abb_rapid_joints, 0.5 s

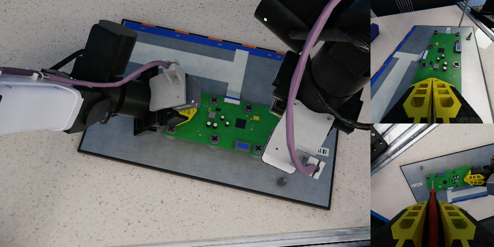R joints 39 82 76 -79 1 -110, 193 -143 181, 7 5 -100, 48 87 8, 18. L joints -30 109 48 12 44 45, 272 -12 44, 1 -84 -55, -99 5 -9, 0. Camera -19 31 711, 37 -5 -93, -8 -100 2
T_ROB_R: MoveAbsJ [38.6,81.6,75.8,-79.2,0.5,-110.4], vmax, fine, tool0;
T_ROB_R: g_MoveTo 18.3;
T_ROB_L: MoveAbsJ [-30.1,108.7,47.8,11.6,43.8,45.3], vmax, fine, tool0;
T_ROB_L: g_MoveTo 0.0;

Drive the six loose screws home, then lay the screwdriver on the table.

T_ROB_R: MoveAbsJ [37.9,80.4,73.0,-78.1,0.3,-113.2], vmax, fine, tool0;
T_ROB_R: g_MoveTo 0.0;
T_ROB_L: MoveAbsJ [-30.1,110.1,46.9,7.3,42.8,45.5], vmax, fine, tool0;
